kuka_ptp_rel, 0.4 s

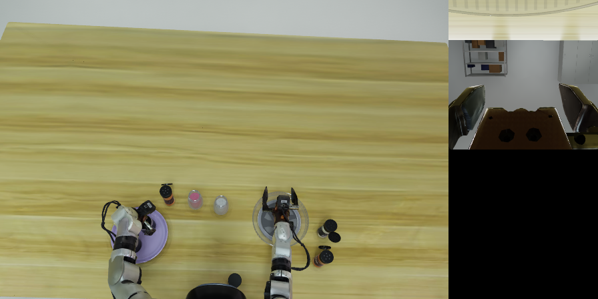R joints -24 -8 -9 44 5 -10 8, 422 -190 114, 98 1 -20, -1 100 0, 80. L joints -35 41 -23 40 13 39 -63, 301 261 55, 17 -17 -97, 65 76 -2, 80. Camera 21 -2 1218, 44 0 -90, 5 -100 2

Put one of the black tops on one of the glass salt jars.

L: PTP_REL {A1 -0.08, A2 -0.05, A3 -0.10, A4 0.19, A5 -0.10, A6 -0.07, A7 0.11}
